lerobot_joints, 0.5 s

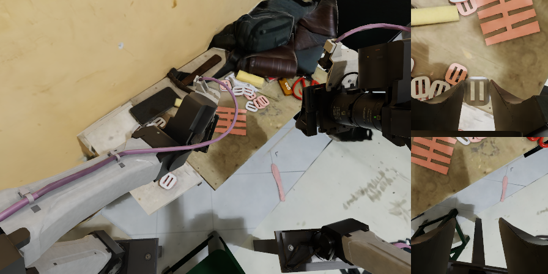R joints 11 64 64 -51 1 0, 268 -219 200, 62 10 -78, 18 -98 1, 61. L joints -42 84 49 -10 -12 -12, 298 42 88, 66 -30 -69, -42 -91 -1, 36. Camera 25 56 619, 44 -5 -89, -5 -100 3
{"right_j1.pos": 11.3, "right_j2.pos": 63.6, "right_j3.pos": 64.0, "right_j4.pos": -51.4, "right_j5.pos": 1.2, "right_j6.pos": 0.3, "right_grip.pos": 70, "left_j1.pos": -41.7, "left_j2.pos": 84.3, "left_j3.pos": 49.2, "left_j4.pos": -10.1, "left_j5.pos": -12.5, "left_j6.pos": -11.6, "left_grip.pos": 42}

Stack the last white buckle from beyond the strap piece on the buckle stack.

{"right_j1.pos": 11.3, "right_j2.pos": 63.6, "right_j3.pos": 64.0, "right_j4.pos": -51.4, "right_j5.pos": 1.2, "right_j6.pos": 0.3, "right_grip.pos": 70, "left_j1.pos": -36.7, "left_j2.pos": 47.4, "left_j3.pos": 25.2, "left_j4.pos": -20.2, "left_j5.pos": -3.4, "left_j6.pos": -2.4, "left_grip.pos": 0}
